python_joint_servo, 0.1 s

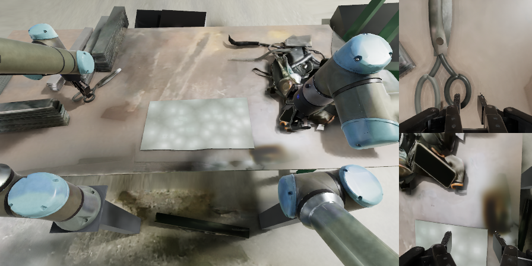R joints 95 -139 137 -104 -92 -84, 226 -294 231, 26 -1 -97, -97 1 -26, 60. L joints 86 -74 116 -132 -90 -148, 515 537 51, 0 0 -100, -59 -81 0, 26. Camera -139 6 745, 52 -1 -86, -3 -100 0
right.servo_j([1.653, -2.427, 2.396, -1.814, -1.600, -1.472])
right.gripper.move(0.060)
left.servo_j([1.493, -1.294, 2.025, -2.312, -1.569, -2.576])
left.gripper.move(0.026)

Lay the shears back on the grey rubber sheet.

left.servo_j([1.491, -1.285, 2.022, -2.318, -1.568, -2.578])
